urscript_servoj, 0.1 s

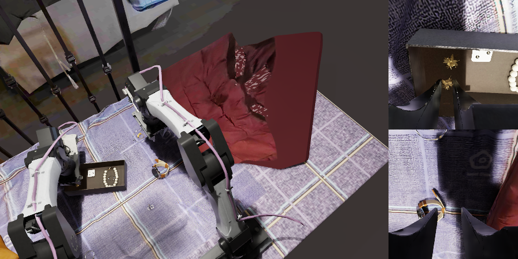R joints -1 120 102 -58 0 -1, 429 -220 114, 25 0 -97, -1 -100 0, 30. L joints -15 139 117 -52 2 12, 483 78 36, 25 -11 -96, -46 -89 -2, 15. Camera -37 -30 958, 41 -31 -86, -60 -80 0
servoj([-0.0220, 2.0896, 1.7793, -1.0098, -0.0052, -0.0168]) # right
rq_move(167) # right
servoj([-0.2669, 2.4326, 2.0415, -0.9102, 0.0390, 0.2016]) # left
rq_move(212) # left

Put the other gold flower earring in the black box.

rq_move(168) # right
servoj([-0.2678, 2.4583, 2.0422, -0.9012, 0.0363, 0.2033]) # left
rq_move(255) # left
